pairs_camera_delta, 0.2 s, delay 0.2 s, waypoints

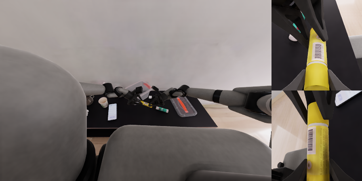R 102 105 564, -87 49 -1, -8 -14 99, 23. L 40 86 554, 80 50 34, -15 71 -69, 23. Base. Camera 623, 0 -70 -72

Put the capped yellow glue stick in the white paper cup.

R: position x=+1 y=+0 z=+0 grip=+21 | L: position x=+4 y=+1 z=+1 rotation rx=+0.2 ry=+0.4 rz=+0.1 grip=-23 | base forward=+0 left=+0 turn_left=+0.0
